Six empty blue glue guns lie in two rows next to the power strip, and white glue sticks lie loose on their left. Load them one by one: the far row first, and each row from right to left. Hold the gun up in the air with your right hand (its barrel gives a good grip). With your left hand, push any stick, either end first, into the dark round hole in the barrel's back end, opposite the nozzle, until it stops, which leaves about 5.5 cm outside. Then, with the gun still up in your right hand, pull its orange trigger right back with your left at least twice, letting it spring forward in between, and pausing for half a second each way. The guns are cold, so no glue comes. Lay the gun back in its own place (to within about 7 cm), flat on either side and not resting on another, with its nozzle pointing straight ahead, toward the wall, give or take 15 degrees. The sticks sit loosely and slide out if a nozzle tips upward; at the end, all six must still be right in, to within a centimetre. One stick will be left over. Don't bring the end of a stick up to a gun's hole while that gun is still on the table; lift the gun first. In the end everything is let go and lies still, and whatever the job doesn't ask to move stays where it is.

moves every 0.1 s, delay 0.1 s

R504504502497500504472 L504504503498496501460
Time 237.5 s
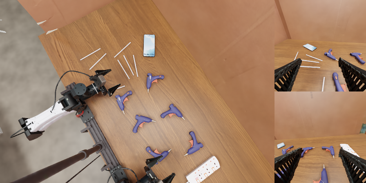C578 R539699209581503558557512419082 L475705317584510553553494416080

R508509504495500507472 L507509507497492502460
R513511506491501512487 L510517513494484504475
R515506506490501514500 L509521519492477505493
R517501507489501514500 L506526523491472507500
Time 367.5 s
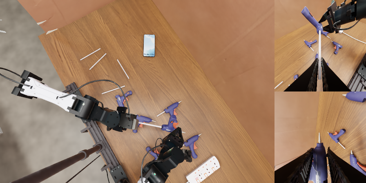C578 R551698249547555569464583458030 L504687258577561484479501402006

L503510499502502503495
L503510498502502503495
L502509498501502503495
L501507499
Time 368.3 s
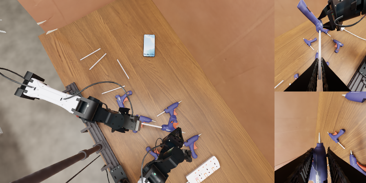C578 R552698248547556569464583457030 L506688257572568486479503402006

L509486496502501511495
L508490497500501506495
L506495498
L503498499
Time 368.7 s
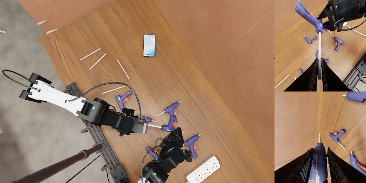C578 R552698248547556569464583457030 L508685256565575489479504402006

L501498499
L501498499
L501498499
L501498499
L501498499
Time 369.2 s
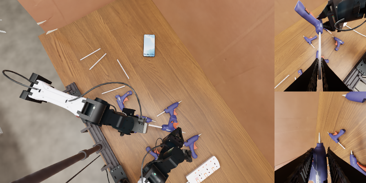C578 R552698248547556569464583457030 L508685256565575488479503402006

L501498499
L501499499
L501498499
L500499498
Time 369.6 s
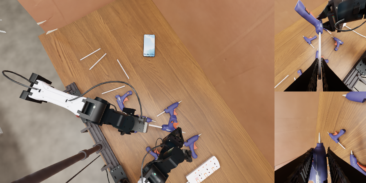C578 R552698248547556569464583458030 L508685256565575488479502402006

L500499498
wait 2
L502499502500500500508
L503500505
L507500503
L509502502
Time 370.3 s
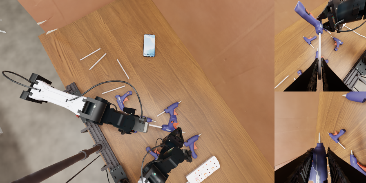C578 R552698248547555569464583458030 L510684256565575486478502403006

L513503501
L513505501
L517506500
L521507499
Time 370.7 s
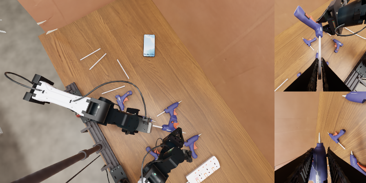C578 R553698247549556567463583458030 L514684255565575486477502403006

R497501501 L527508498
R493500505501496501490 L529507498
R488500510502494502490 L527507499
R483500515503490503490 L526508500500496499500
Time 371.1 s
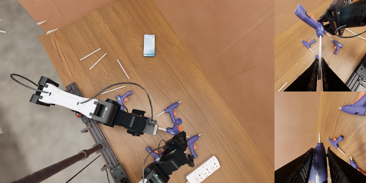C578 R558698243557556560462583459030 L519685253563576484474501403006

R478499519504488504490 L525508500500496499500
R475500522505486504490 L525509501500495499500
R472500525506484505490 L524509502501495499500
R469500528506482506490 L521509504501495499500
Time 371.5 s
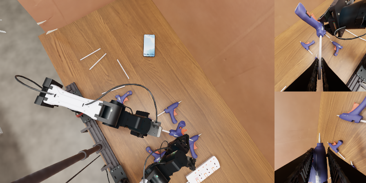C578 R561697240562555555462583460030 L522685252563576483473501404006

R467502529506481507490 L521510504501495499500
R465502531506480508490 L522511504501494499500
R464502531507479508490 L524511504501494499500
R463502533507478508490 L525512504501494499500
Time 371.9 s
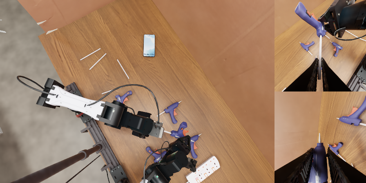C578 R562697239564555553462583460030 L524685251563576483472501404006

R461502535507478508490 L523511505501494499500
R460502537507477508490 L521512506501493499500
R459502538508476509490 L519511507501493499500
R458502538508475509490 L519511507501493499500
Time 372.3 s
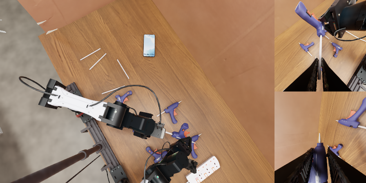C578 R563697238566555552461583460030 L525686251562576482472501404006

R458501539508475509490 L519511507501493499500
R458501539508475509490 L519511507501493499500
R458502539508475509490 L519511507501493498500
R458501539508475509490 L518511507501493498500
R458501539508475509490 L518511507501493499500
R458501539508475509490 L518511508501493499500
R458501539508475509490 L518511507501493499500
R458501538508475509490 L518511508501493498500
R458501538508475509490 L518510507501493498500
R458501538508475509490 L500500500500500500500
R458501539508475509490
R459501538508476509490
R462501534507478508490 L506501501
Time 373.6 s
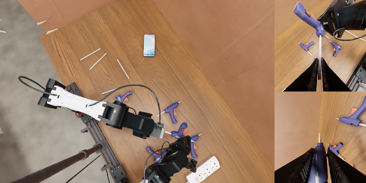C578 R562697239563555554462583460030 L523685251562577482471500404006

R463501533507479508490 L507501501
R463501533507479508490 L507501500
R463501533507479508490 L507501501
R463501533507479508490 L507501501
R463501533507479508490 L507501500
R463501533507479507490 L507501500
R463501533507479508490 L503500501500498498490
R463502533507479508490 L499500502
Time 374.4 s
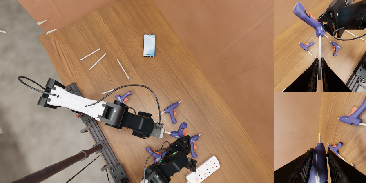C578 R562697239563555555462583460030 L523685251562577482471501404006

R463501533507479508490 L492498504
R464501532506479507490 L488498505
R466502529506480507490 L489499505
R470501525505482506490 L489500504
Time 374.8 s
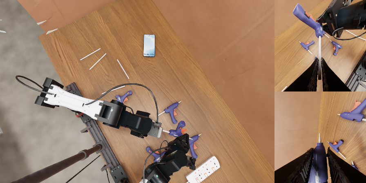C578 R559697242559555559462583460030 L521684252562576482471501404006

R473502522504485505490 L489500504
R476502519503486505490 L489500503
R479502516503488504490 L490500502
R481502514503489504490 L492500500
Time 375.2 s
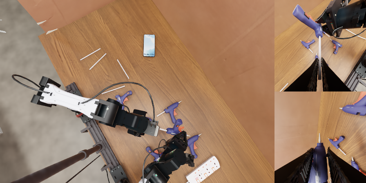C578 R556697245555555563463584460030 L518683253562576483472502404006

R484502511502491503490 L491500500
R486502509502492503490 L491500500
R487502508501493503490 L490500499
R490503505501495502490 L493501498
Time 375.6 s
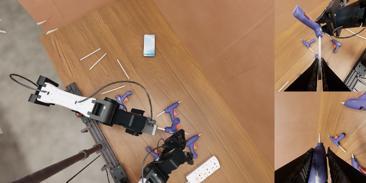C578 R554697247551555566463584459030 L516683254562576484473501404006

R493503504500496501490 L495502497
R495503502500497501490 L497502497
R496503502 L498502497
R496503502 L498503496
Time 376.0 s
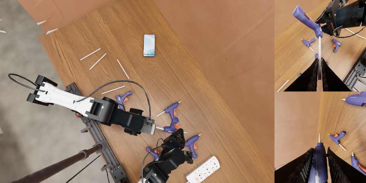C578 R553697247550555567464584459030 L515683255563576484474501404006

R496503501 L498503496
R496503501 L498503496
R497503501 L498503496
R497503501 L498503496
R497503501 L498503496
R497503501 L498503496
R497503501 L498503496
R497503501 L499503496
R497503501 L498509497499500499508
R497503501 L498515498
R497503501 L498515498
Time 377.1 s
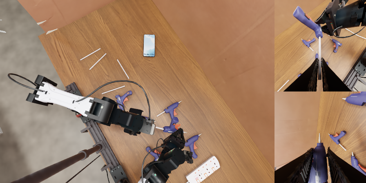C578 R553697247549555568464584459030 L515683255564575483474501404006

R497503501 L498515498
R497503501 L503515497
R497503501 L507515496
R497502501 L516515495
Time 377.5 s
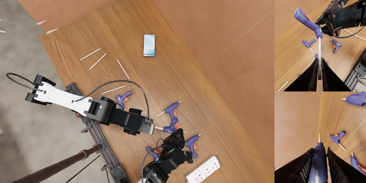C578 R553697247549555568464584458030 L514683254565574483473501404006

R497502501 L525514495
R496501503 L534514493
R492499507502495502490 L537513492
R486499513504492503490 L532512495
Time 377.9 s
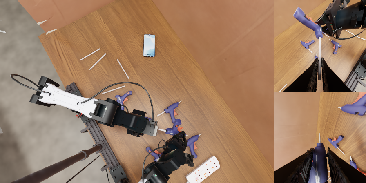C578 R558698243557556560462583458030 L520684252563576482472501404006

R480499519505488504490 L531512495
R475499523506485505490 L531513495
R473497526507484506490 L532511495
R471498528507483506490 L529508496500497498500
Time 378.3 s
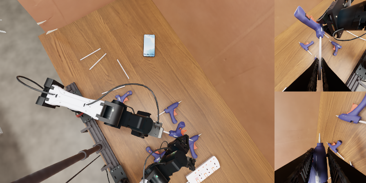C578 R561698239562556555461583459030 L523685251561577481470500405006

R469497531508481506490 L530509497500497498500
R467497533508480507490 L531509498500497497500
R466497534508480507490 L532510498500497497500
R465497535509479507490 L533510498500496497500
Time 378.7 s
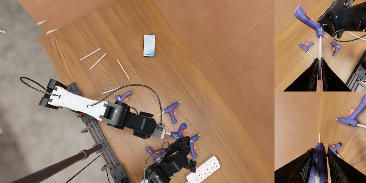C578 R562699238564557552461582459030 L525685250560578480469500405006

R463496537509478507490 L534509498500496496500
R462496538510477508490 L534509498499496496500
R460496540510476508490 L531509499499495496500
R459496541510475508490 L530508499499495496500
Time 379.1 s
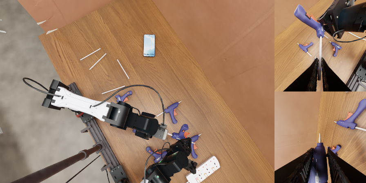C578 R563699236566557549460582459030 L526686250559578480468500405006

R458495542511474508490 L528508499499495496500
R458495543511474509490 L528508499499495496500
R458496543511474509490 L528508499499495495500
R458495543511474509490 L528508499500495495500
R458495543511474509490 L528508499500495496500
R458495543511474508490 L528508499499495496500
R458495543511474508490 L528508499499495495500
R457495543511474509490 L528508499499495495500
R457495543511474509490 L528508499499495496500
R457495543511474508490 L528509499499495496500
R458495543511474508490 L528508499499495495500
R457495543511474509490 L500500500500500500500
R457495543511474509490
R459495542511475508490 L500503501
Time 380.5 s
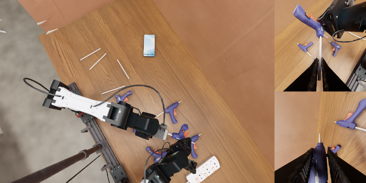C578 R561699239562557554461582458030 L524685250557580480467499405006

R466494533509480507490 L508504499
R469494530509481506490 L510506499
R470494529508482506490 L511507499
R470494529508482505490 L512507499
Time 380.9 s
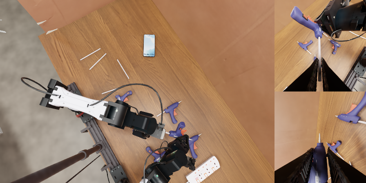C578 R560699240561557555461582458030 L523685250557580480467499405006

R471494528508482505490 L512507498
R471494528508482505490 L512507498
R471494528508482505490 L512507498
R471494528508483505490 L507506499500499498490
R471494528508483505490 L502505500
R471494528508483505490 L497505501
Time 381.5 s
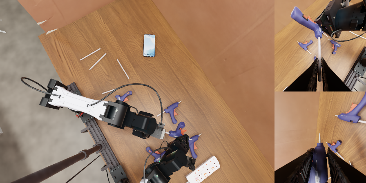C578 R560699241560557556461582458030 L522684251557580480468499405006

R472494526507483505490 L495504502
R475494524507485505490 L495504501
R478494520506487504490 L495504500
R481494518506488503490 L498504499
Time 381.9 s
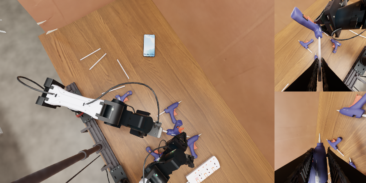C578 R557699244555557561462582458030 L519684252558579481469500405006

R483494516505490503490 L497503499
R484494514505491502490 L496503499
R485494514504491502490 L494503499
R487495512504492502490 L495503498
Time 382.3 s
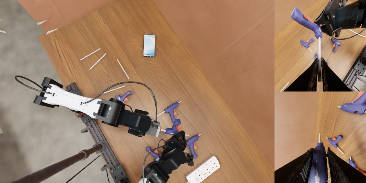C578 R555699245553557563462582458030 L518684253558579482470500405006

R488495511504493502490 L497503497
R490495509504494501490 L498503497
R490495509503494501490 L499503496
R490495509503494501490 L499504496
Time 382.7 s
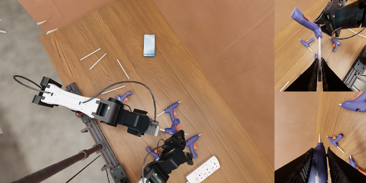C578 R555699245552557564462582458030 L517683253559579482470500405006

R491495509503494501490 L499504496
R491495509503494501490 L499504496
R491495508503494501490 L499504496
R491495508503494501490 L499504496
R491495508503494501490 L499504496
R491495508503494501490 L499504496
R491495508503495501490 L499504496
R491495508503495501490 L499504496
R491495508503495501490 L499504496
R491495508503495501490 L502515500499501499508
R491495508503495501490 L504525505
R491495508503495501490 L504525504
R490495509504494502490 L503523502
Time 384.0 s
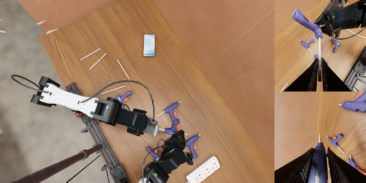C578 R555699245553557563463582457030 L518684253561576480469499405006

R490495510504494502490 L506523501502501503500
R489495510504494502490 L510523500502500503500
R489495510504494502490 L517522498502500503500
R489495510504493502490 L524521495502500503500
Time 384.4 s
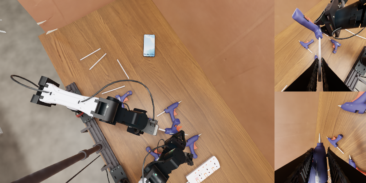C578 R556699244554557562463582457030 L518685253561576479468500405006

R488494512505492502490 L533520493501500503500
R485493515506491503490 L538516492
R480493520507488504490 L533515494
R474493526508485505490 L533515495
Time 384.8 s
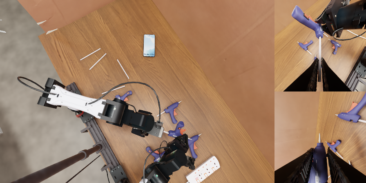C578 R560699239561557554461582457030 L523686251558578478466499406006

R470493531509482506490 L533516495
R468493533510481507490 L534515495501497498500
R466493535510479507490 L532514496500497498500
R463493538511477508490 L532514497500496498500
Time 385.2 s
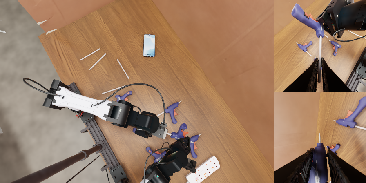C578 R563700237565557550461581457030 L526687250557579478465499406006

R461493540512476508490 L532514497500496497500
R460493542512476508490 L534514497500496497500
R459493543512475508490 L535515497501496497500
R458493544512474509490 L536515497501496497500
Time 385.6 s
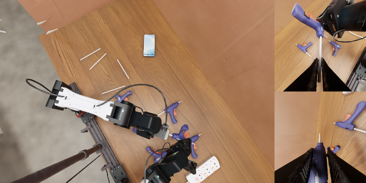C578 R564699235567557547460582458030 L528687249556580477465498406006

R456493546513473509490 L536515497500495497500
R454493548513472510490 L533514498500495496500
R453492550513471510490 L531513498500495496500
R452492550514471510490 L530513498500495496500
